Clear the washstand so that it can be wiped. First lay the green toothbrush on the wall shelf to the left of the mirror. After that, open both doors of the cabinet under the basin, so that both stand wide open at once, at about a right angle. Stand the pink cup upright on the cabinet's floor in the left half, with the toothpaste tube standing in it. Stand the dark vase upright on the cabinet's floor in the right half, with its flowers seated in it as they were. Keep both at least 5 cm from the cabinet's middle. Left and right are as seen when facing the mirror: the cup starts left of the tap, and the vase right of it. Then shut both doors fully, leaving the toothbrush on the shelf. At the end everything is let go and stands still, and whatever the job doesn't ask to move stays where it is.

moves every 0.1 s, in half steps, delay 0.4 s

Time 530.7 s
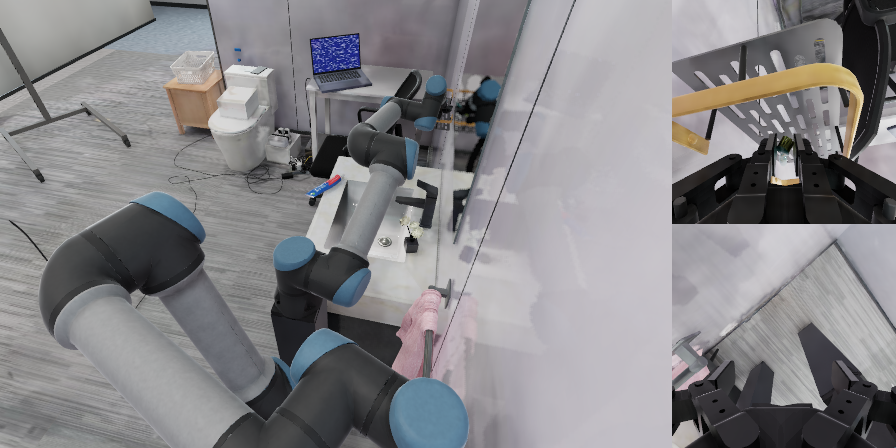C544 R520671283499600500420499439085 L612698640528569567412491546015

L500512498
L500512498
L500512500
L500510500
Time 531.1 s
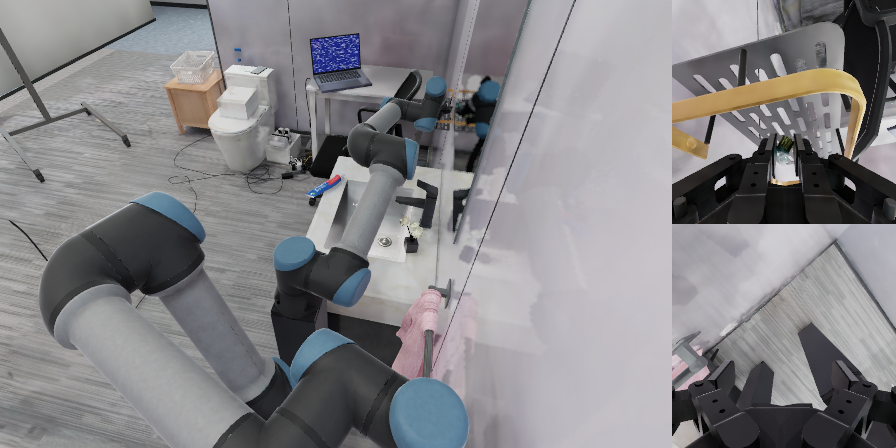C544 R520671283499600500420499439085 L612699641528569567412491546015

L500508500
L500506500
L500504500
hold
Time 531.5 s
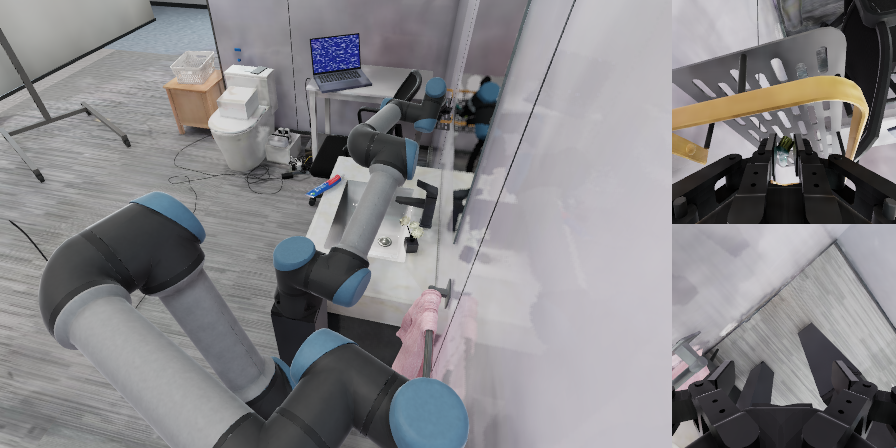C544 R520671283499600500420499439085 L612700640528569567412491546015

hold
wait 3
L500500500500500500514
L500500500500500500511
L500500500500500500511
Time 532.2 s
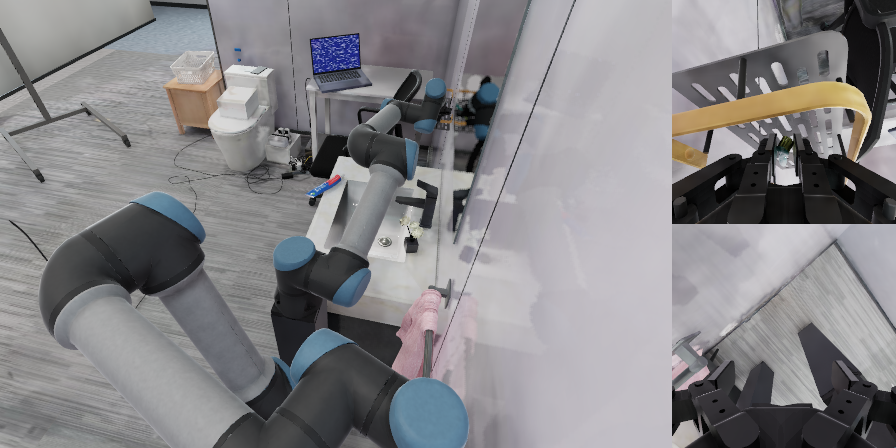C544 R520671283499600500420499439085 L612701640528569567412491546015

L500500500500500500511
hold
hold
L498488498
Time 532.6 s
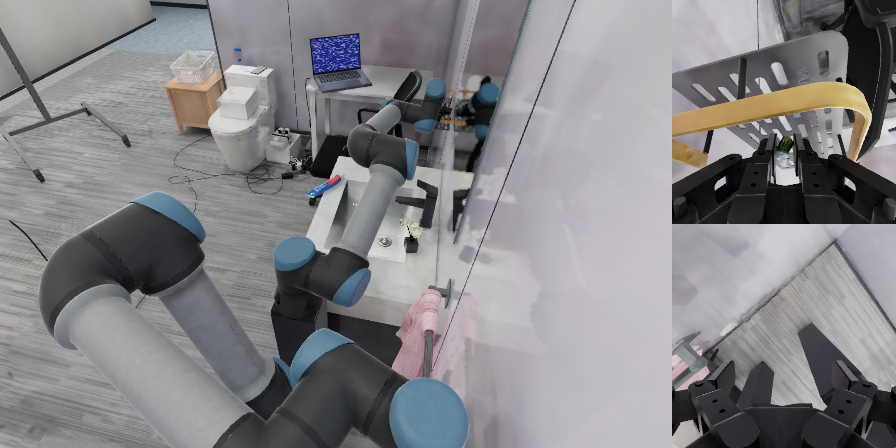C544 R520671283499600500420499439085 L612701640528569567412491546024

L495476497
L495464495
L495462495
L493454493
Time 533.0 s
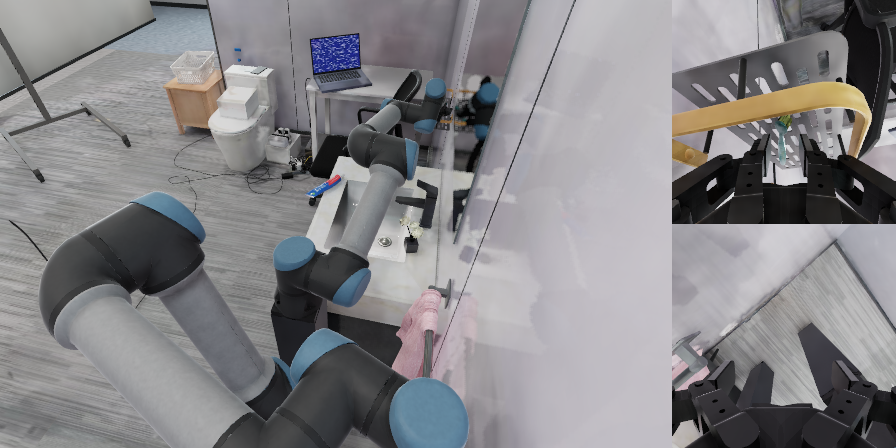C544 R520671283499600500420499439085 L612701640528569567412491546026

L493450493
L491446491
L491452493
L489450492502500500485
L487450492502500500485
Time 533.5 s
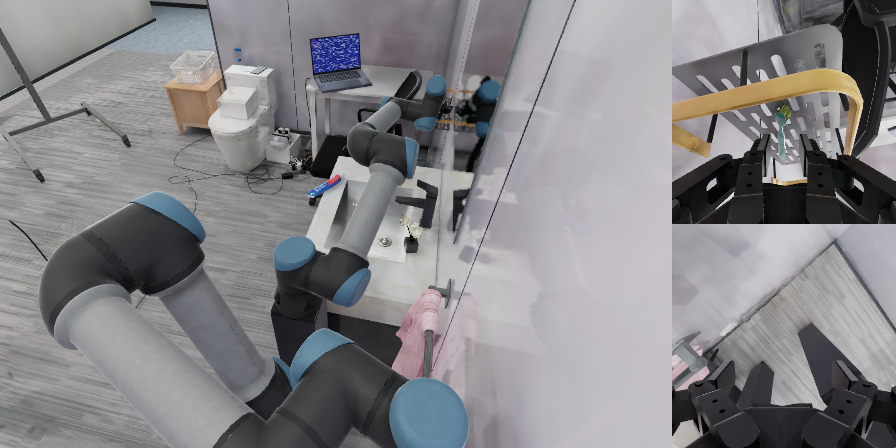C544 R520671283499600500420499439085 L611697640528569567412491546026

L484448490502500500485
L487454492
L486452490500500500487
L484450490500500500488
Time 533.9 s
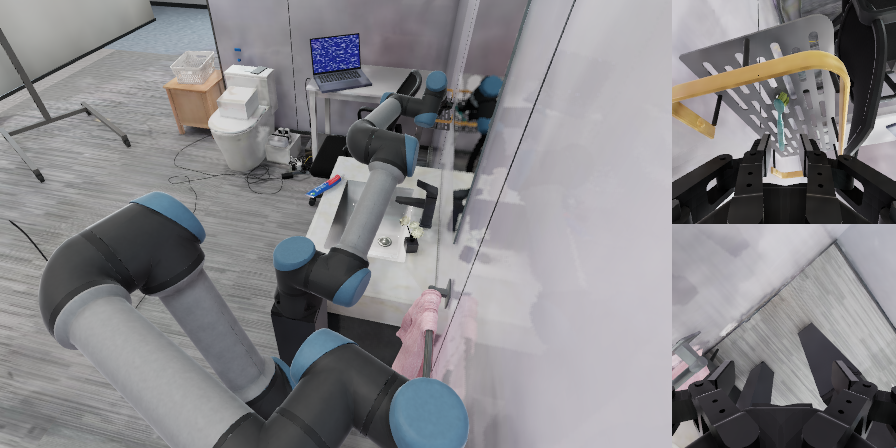C544 R520671283499600500420499439085 L611692638528569567412491546019

L484448488500500500488
L484452490500500500489
L489462494
L492472497
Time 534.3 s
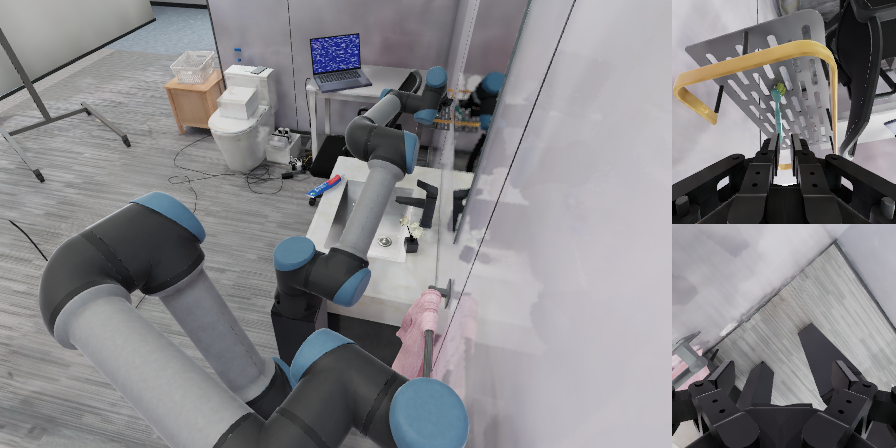C544 R520671283499600500420499439085 L610688637528569567412491547011

L494480499
L494484499
L494486501
L494488501
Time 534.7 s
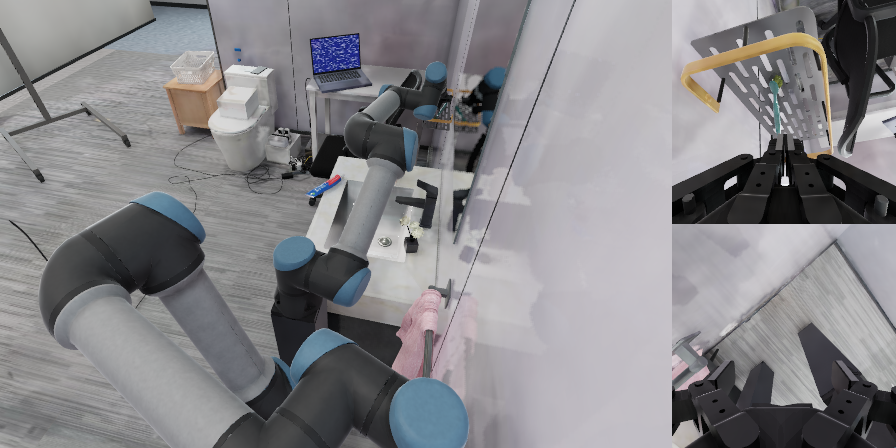C544 R520671283499600500420499439085 L608684636528569567412491547001

L496488501
L496488501
L496488501
L496488501
L496488501
L496488501
L496492501
L498494500
hold
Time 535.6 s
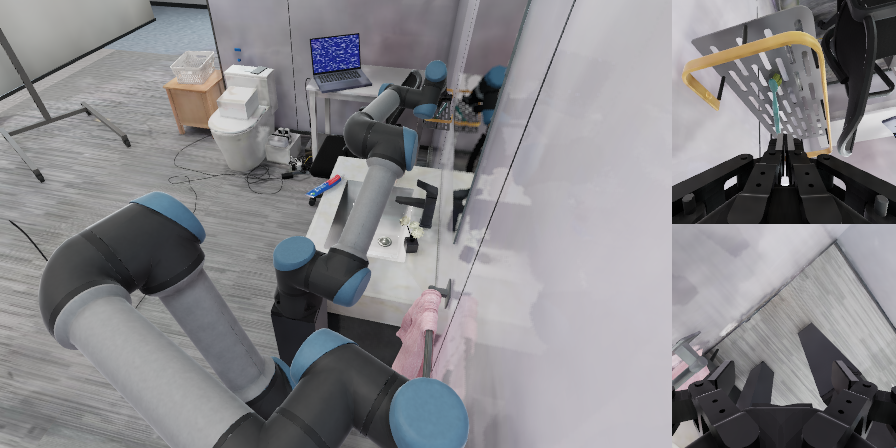C544 R520671283499600500420499439085 L608683636528569567412491547001

hold
hold
hold
L479512505496498499499
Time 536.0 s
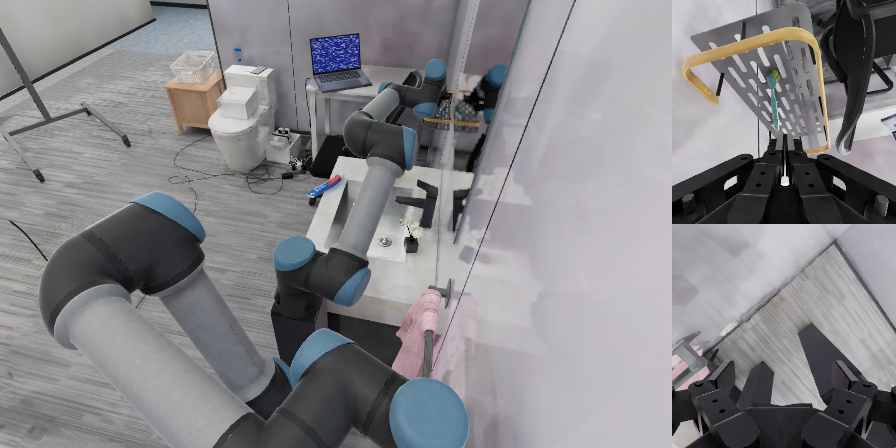C544 R520671283499600500420499439085 L608682636528569567412491547001

L420534520481492497499
L333568532462482491499
L232602533439470483499
L263588526445472484499
L197604504430462474499
L269578493446470479499
L207590462431458468499
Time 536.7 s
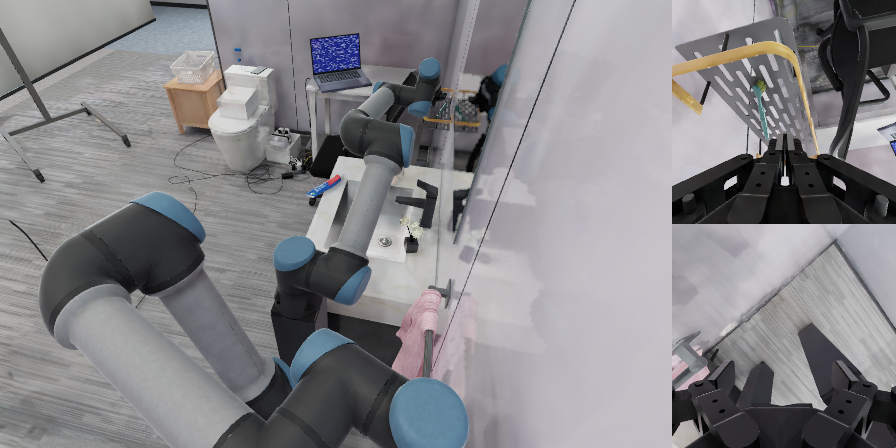C544 R520671283499600500420499439085 L595687639527574561410497543001

L276568464446466474499
L221576427430452462499
L289554438447462469499
L247556401433448457499
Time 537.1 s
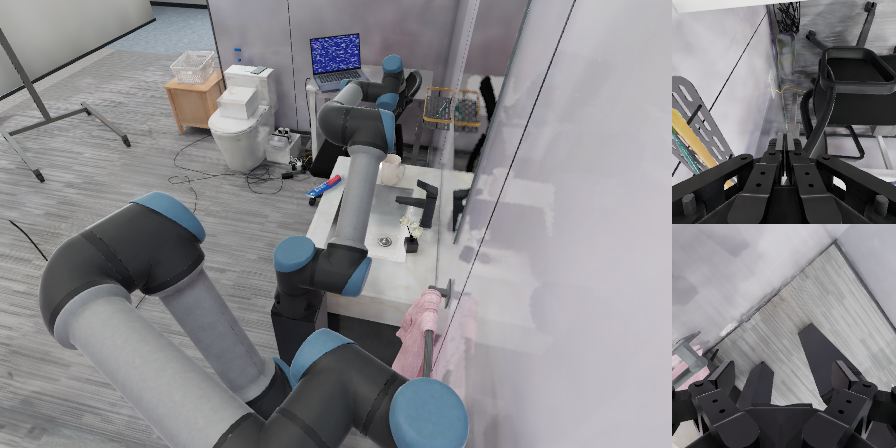C544 R520671283499600500420499439085 L559699640527587541405517526001

L310540418449460467499
L284538388441448456499
L285530372439442452499
L331522393450452461499
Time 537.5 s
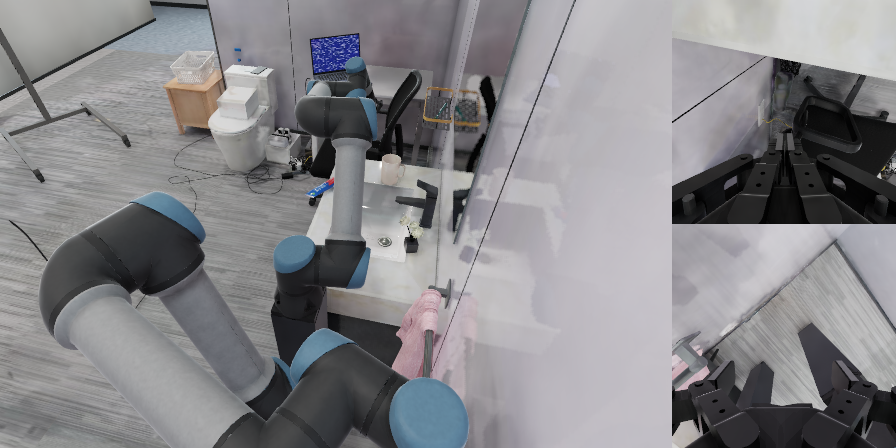C544 R520671283499600500420499439085 L533706633533591526406532506001

L347514395454452460499
L387508415465462469499
L423506441474474477499
L454504462484484486499
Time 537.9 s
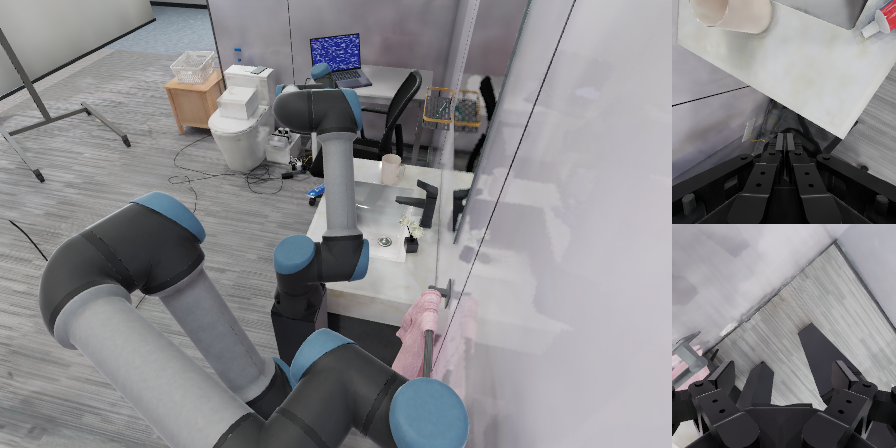C544 R520671283499600500420499439085 L505711619546588511416547474001

L477502479491492491499
L488502490495496497499
L495502495
hold
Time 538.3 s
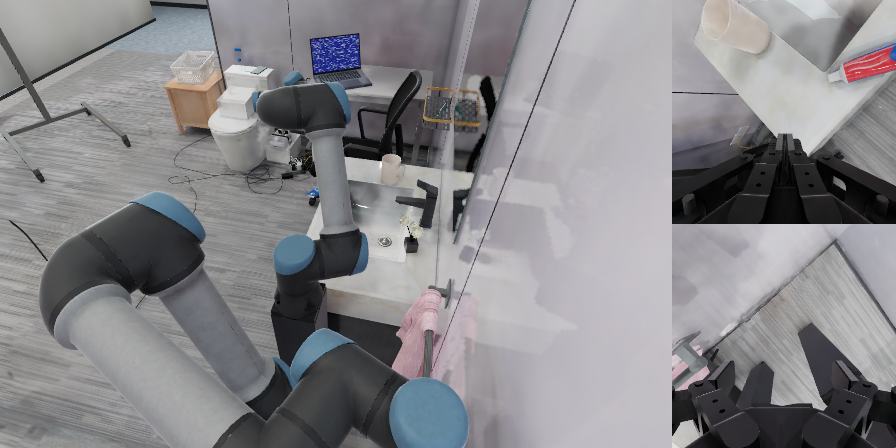C544 R520671283499600500420499439085 L494711611554584507425552458001

hold
hold
L476536487492496499499
L414626448473486494499
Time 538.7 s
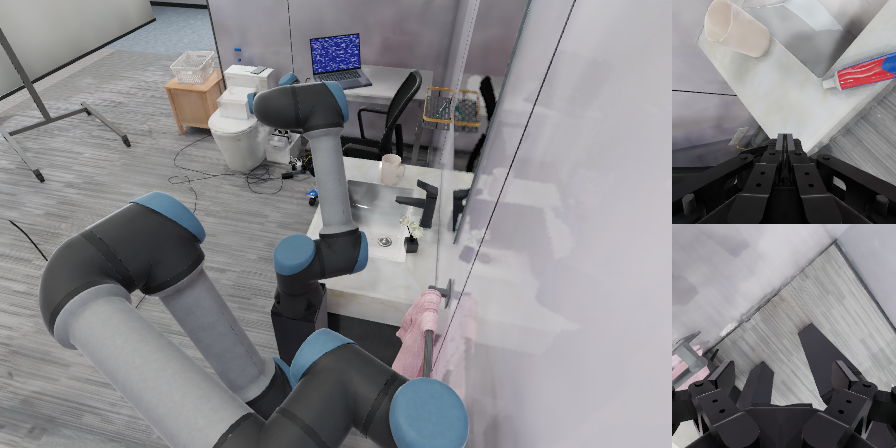C544 R520671283499600500420499439085 L493711610555583507426552457001

L336746374443474486499
L347732381446476488499
L380686398456482488499
L355746323436474479499
L392692354449478483499
L418654379460482486499
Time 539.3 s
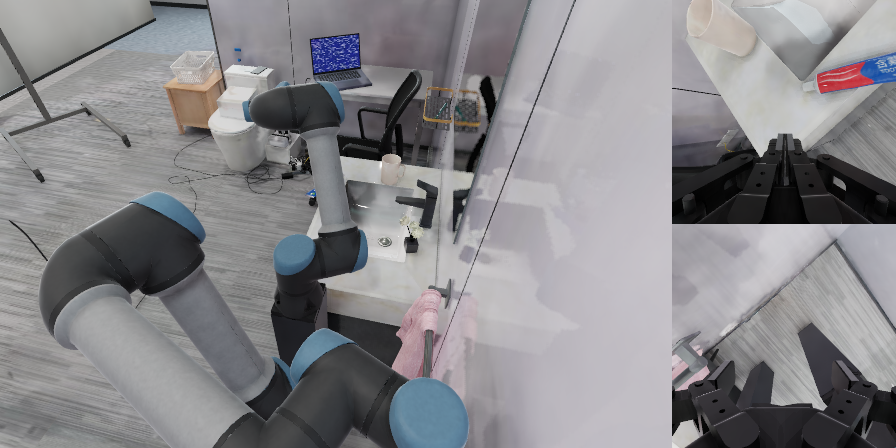C544 R520671283499600500420499439085 L481728602557582500431547445001

L400710286437474473499
L426666323450478475499
L444634352459484480499
L450668265440474462499
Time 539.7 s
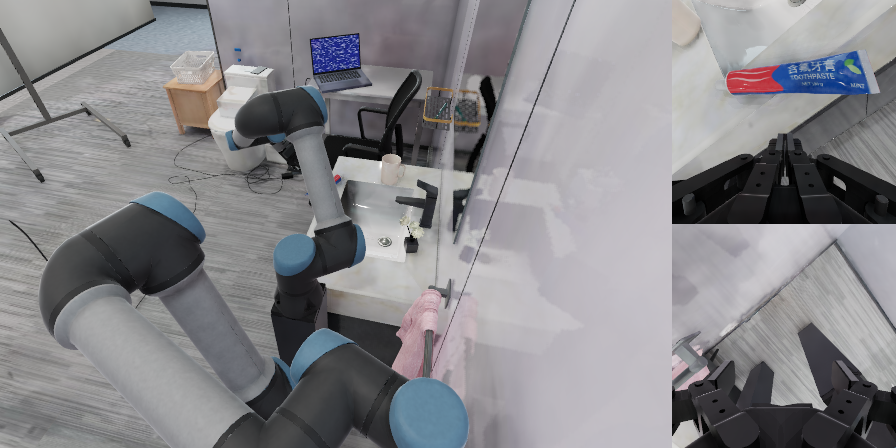C544 R520671283499600500420499439085 L466752586563577488440538430001

L466630309453478468499
L485656217432468449499
L497616272448474459499
L527604229438470446499
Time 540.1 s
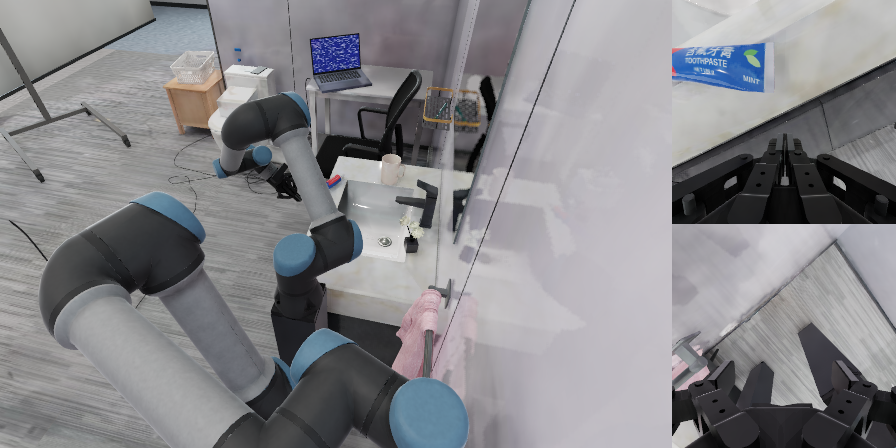C544 R520671283499600500420499439085 L456773562573565478452526417001

L529570298455478458499
L549550293455476452499
L551530333463480457499
L541518379473484468499
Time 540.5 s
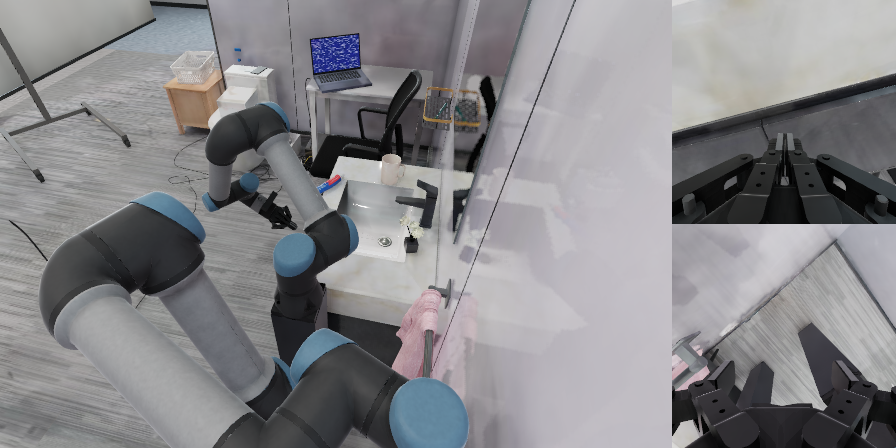C544 R520671283499600500420499439085 L454788536584548475464514408001

L531510421483490478499
L518506457490494487499
L511504478495498493499
L506504489
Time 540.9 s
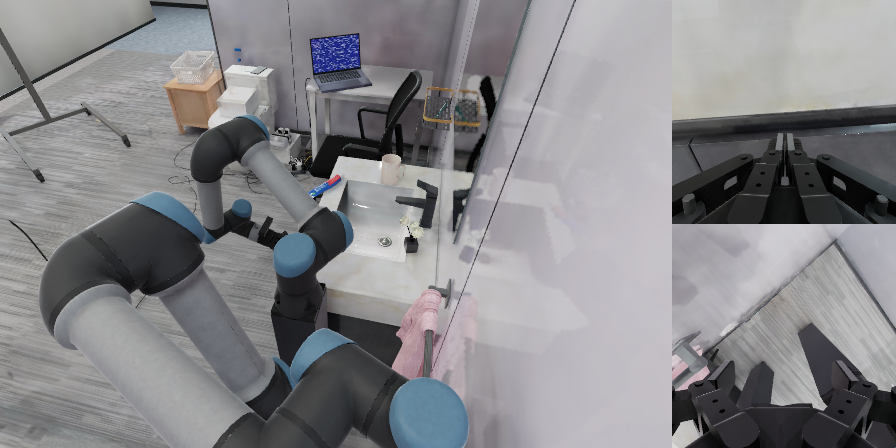C544 R520671283499600500420499439085 L459794513593527476475503403001

L505502493
L503502495
L501502496
L502502498
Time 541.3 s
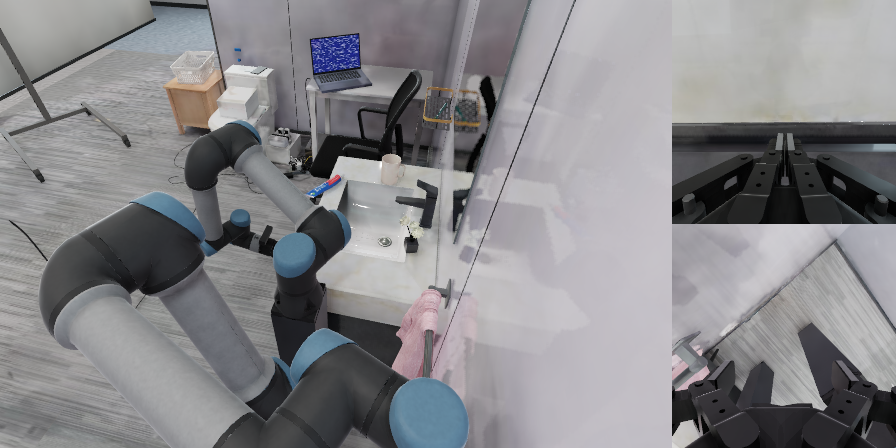C544 R520671283499600500420499439085 L461794508595522478477500403001

L502504498
L502504498
L502504498
L502504498
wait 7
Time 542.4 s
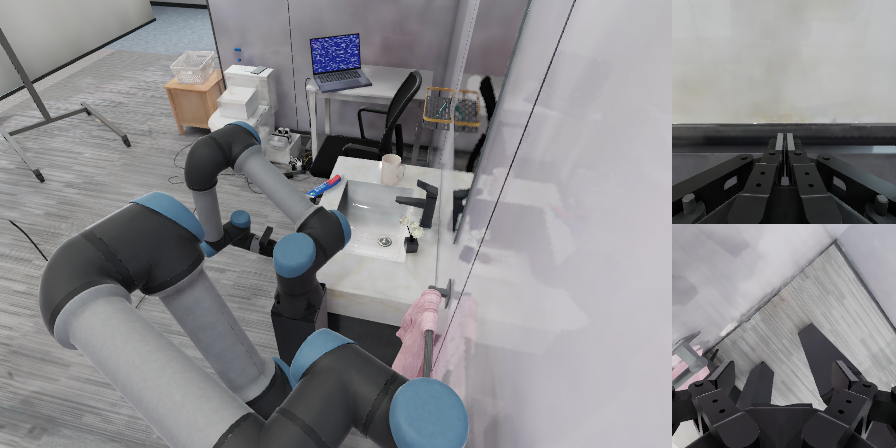C544 R520671283499600500420499439085 L461794508595521478477500403001

hold
L524516497
L569546488
L592560481
L584554482
L562538485
L537520491
L520510495
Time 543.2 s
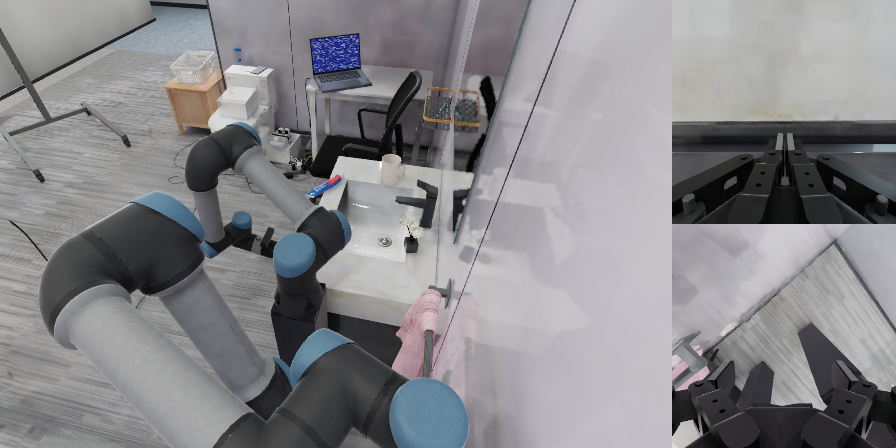C544 R520671283499600500420499439085 L465797507595521478477500403001

L512506496
L514506496
L514506496
L512506496
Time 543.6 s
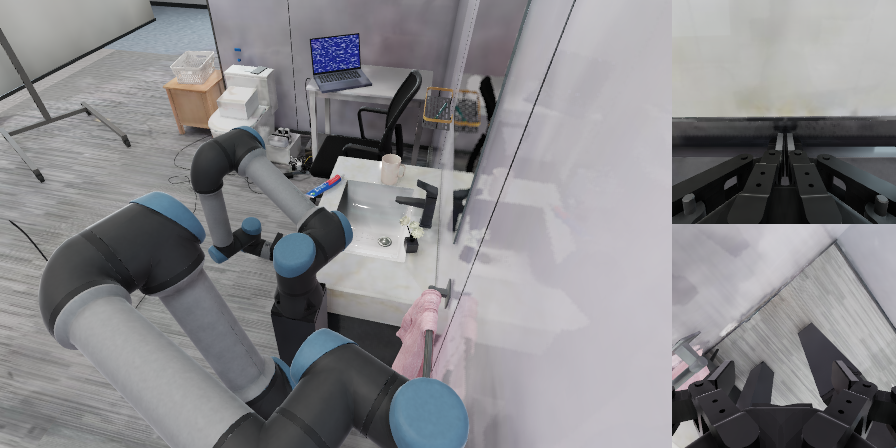C544 R520671283499600500420499439085 L471801506595521478477500403001

L512506496
L510506499
L510506499
L510506499
L510506499
L510506499
L510506499
L510506499
L510506499
L510506499
L510506499
L500506500
L490506501
L480506505
L471506506
L465506507
L461506508
L458506506
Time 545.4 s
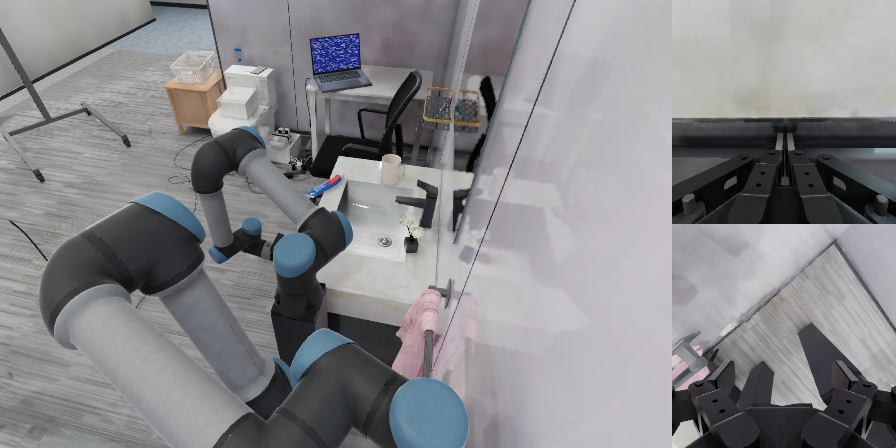C544 R520671283499600500420499439085 L471801506595520478477500403001

L456506506
L460500504
L464496503
L476490501503500510499
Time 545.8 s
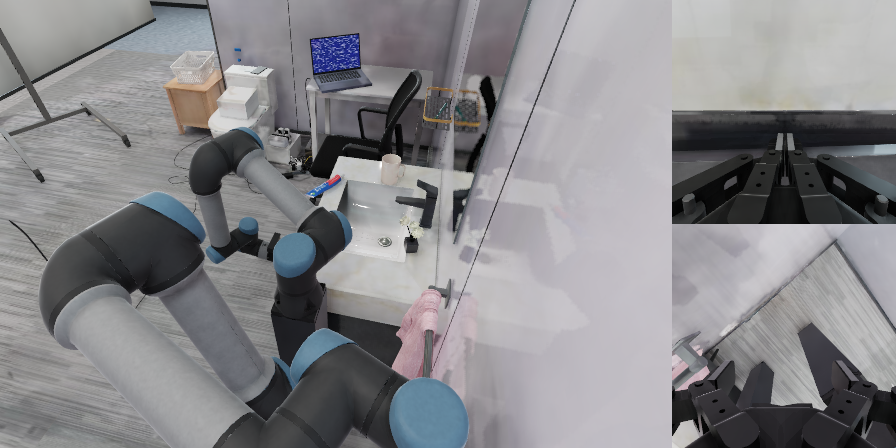C544 R520671283499600500420499439085 L468801507595520478477500403001

L488484502505500520499
L502480502509500535499
L514478500511500547499
L524484499512500555499
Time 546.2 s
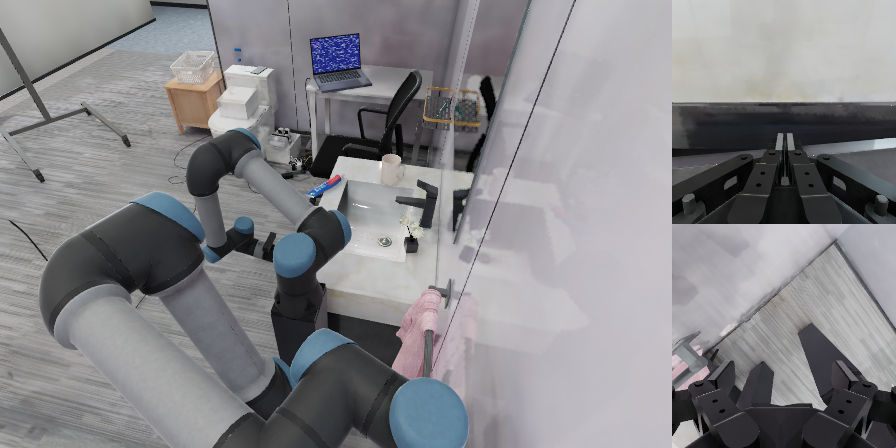C544 R520671283499600500420499439085 L463801507595520478477500403001

L530492498512500557499
L534498497514500557499
L536504499514500557499
L532510499513500549499
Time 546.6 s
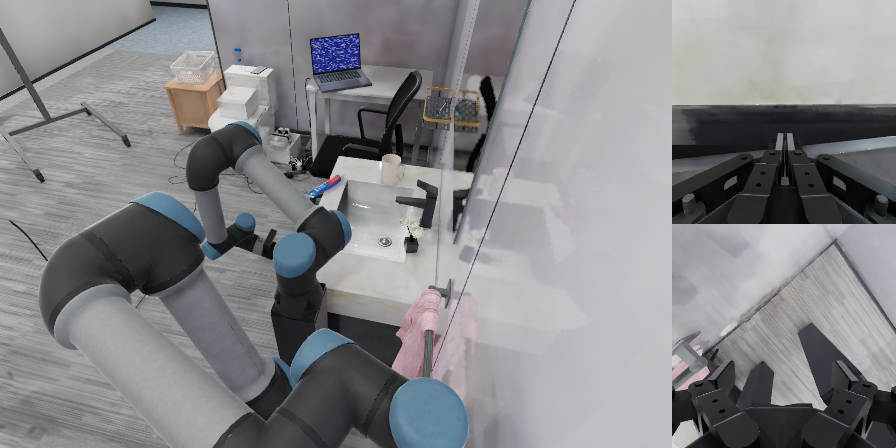C544 R520671283499600500420499439085 L463800507591535479477500403001

L528516500510500543499
L520524499509500535499
L512530498506500529499
L495526497505500523499
